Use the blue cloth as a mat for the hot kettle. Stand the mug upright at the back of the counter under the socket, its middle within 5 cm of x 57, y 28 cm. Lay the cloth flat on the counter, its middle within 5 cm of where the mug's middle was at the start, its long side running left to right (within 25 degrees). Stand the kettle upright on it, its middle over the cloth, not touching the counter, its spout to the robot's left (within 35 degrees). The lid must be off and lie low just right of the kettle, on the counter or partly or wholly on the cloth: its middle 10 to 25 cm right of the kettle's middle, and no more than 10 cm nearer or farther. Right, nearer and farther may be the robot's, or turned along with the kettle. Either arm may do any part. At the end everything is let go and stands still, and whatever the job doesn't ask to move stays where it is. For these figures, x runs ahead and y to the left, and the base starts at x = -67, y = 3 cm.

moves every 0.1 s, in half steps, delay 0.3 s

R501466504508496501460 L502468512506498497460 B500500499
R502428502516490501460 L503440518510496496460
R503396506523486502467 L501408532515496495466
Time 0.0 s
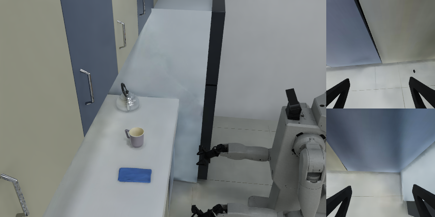C534 R559928702424561520514485598089e707897671 L536931561424564505519515597089e685897544 E500520

R503382506527484502487 L502394534519494495487
R503380508529484501500 L506392534519492493500
R500424502516490501500 L498430523512496498500
R498418502517490503500 L506426523511498492500e436468328
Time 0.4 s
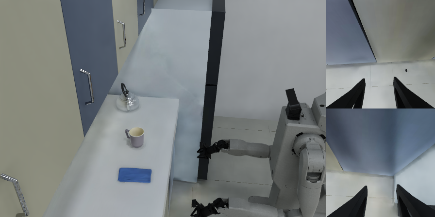C534 R560912704422559523506472596041e709895680 L537917567427567509517505598041e683897545 E500520

R502404500520486501500 L509400517512494490500e420460331
R502380500527482502500 L508368533518494489500e403452346
R499364516531486505500e477488534 L511346555522496488500e395452384
R500368512531484505500e469506483 L517338564524496486500e393458421
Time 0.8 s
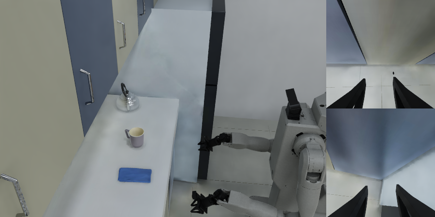C534 R561899705421557523499461592041e709893690 L538907573427567514514495599041e679895538 E500520

R503374495525484502500 L520334570526494485500e405474480
R503416481513488502500 L517370554518496489500e428482496
R500406502517492505500 L514372558522500496500e457478532
R500438502511494502500e499464492 L506416537511500496500e485466531
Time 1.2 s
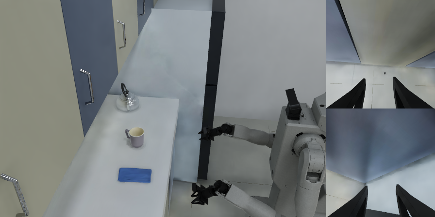C534 R561877709418552525489443582041e706890699 L538890578429569518510484598041e668891526 E500520

R502418502516490501500e500448502 L503430532505504503500
R501434496511494504500 L505460515497502496500
R501462484502494502500 L500468502495498493500
R504434497511494502500e511438480 L503444516496502499500
